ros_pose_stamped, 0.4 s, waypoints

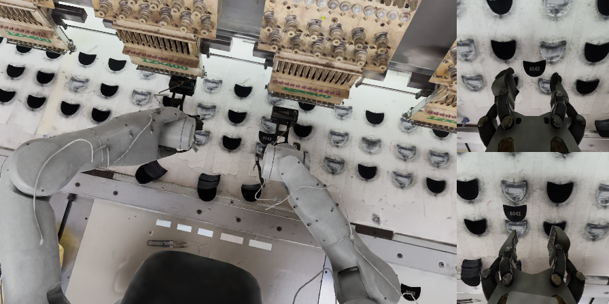R 529 -121 45, 43 1 -90, 4 -100 1, 64. L 559 159 43, 44 4 -90, 4 -100 -2, 67. Camera 180 -44 1194, 26 6 -96, 21 -98 0
right_pose: {position: {x: 0.5287, y: -0.1205, z: 0.0453}, orientation: {x: 0.975, y: 0.018, z: 0.221, w: 0.000}}
right_gripper: {position: 0.0636}
left_pose: {position: {x: 0.5592, y: 0.1590, z: 0.0434}, orientation: {x: -0.974, y: -0.015, z: -0.226, w: 0.016}}
left_gripper: {position: 0.0669}

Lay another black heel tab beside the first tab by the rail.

right_pose: {position: {x: 0.5561, y: -0.0773, z: 0.0411}, orientation: {x: 0.975, y: 0.020, z: 0.222, w: 0.000}}
right_gripper: {position: 0.0638}
left_pose: {position: {x: 0.5652, y: 0.1577, z: 0.0397}, orientation: {x: -0.975, y: -0.023, z: -0.222, w: 0.019}}
left_gripper: {position: 0.0676}
